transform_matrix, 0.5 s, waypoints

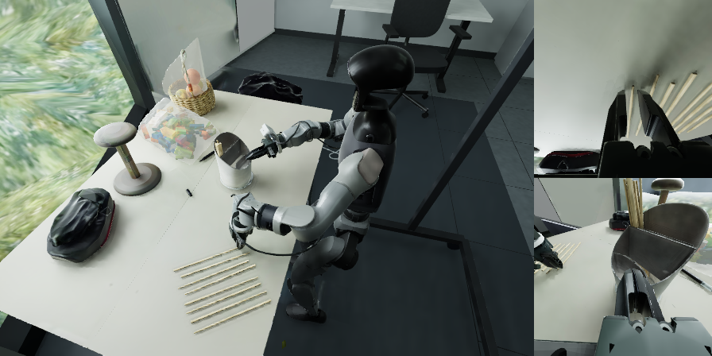R 346 1 118, 76 61 -23, 62 -78 0, 0. L 283 268 13, 10 13 -99, -64 77 4, 15. Camera 77 655 757, 21 -66 -72, -95 -30 0
right matrix: 0.181 0.622 0.762 0.346 0.144 -0.783 0.605 0.001 0.973 0.000 -0.231 0.118; gripper: 0.000
left matrix: -0.766 -0.635 0.098 0.283 -0.623 0.771 0.128 0.268 -0.157 0.037 -0.987 0.013; gripper: 0.015

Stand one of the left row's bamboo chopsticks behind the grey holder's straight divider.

right matrix: 0.206 0.618 0.759 0.345 0.154 -0.786 0.598 -0.001 0.966 -0.006 -0.257 0.110
left matrix: -0.761 -0.640 0.105 0.286 -0.627 0.768 0.132 0.270 -0.165 0.034 -0.986 0.013
